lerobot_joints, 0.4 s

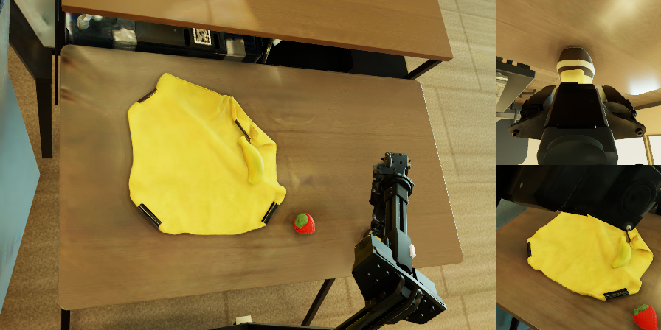R joints -40 35 -9 -40 78 -61, 226 -328 68, -54 -38 -75, 57 -82 1, 51. Camera 150 249 721, 26 -41 -88, -12 -91 39
{"j1.pos": -40.5, "j2.pos": 35.2, "j3.pos": -8.8, "j4.pos": -39.8, "j5.pos": 77.7, "j6.pos": -60.9, "grip.pos": 98}

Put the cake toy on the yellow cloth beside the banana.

{"j1.pos": -43.6, "j2.pos": 35.6, "j3.pos": -4.6, "j4.pos": -41.5, "j5.pos": 72.9, "j6.pos": -59.6, "grip.pos": 100}
